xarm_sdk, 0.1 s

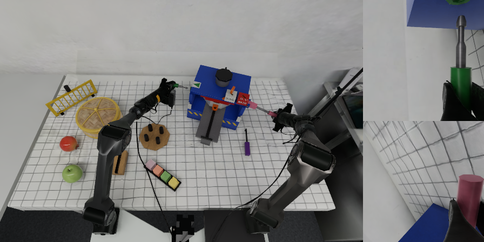R 457 -472 113, 69 0 -72, -66 40 -63, 20. L 622 48 149, 79 -59 -17, -17 7 -98, 20. Camera -104 22 910, 55 -2 -84, 0 -100 2
right.set_servo_cartesian([456.5, -471.6, 113.2, -138.9, 16.3, -107.5])
right.set_gripper_position(169)
left.set_servo_cartesian([621.7, 47.9, 149.5, -100.0, -2.8, -126.4])
left.set_gripper_position(167)

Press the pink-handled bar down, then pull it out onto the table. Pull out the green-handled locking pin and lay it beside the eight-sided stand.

right.set_servo_cartesian([457.0, -468.2, 112.0, -139.6, 17.2, -107.5])
right.set_gripper_position(0)
left.set_servo_cartesian([620.1, 47.0, 151.5, -99.6, -3.0, -126.9])
left.set_gripper_position(0)
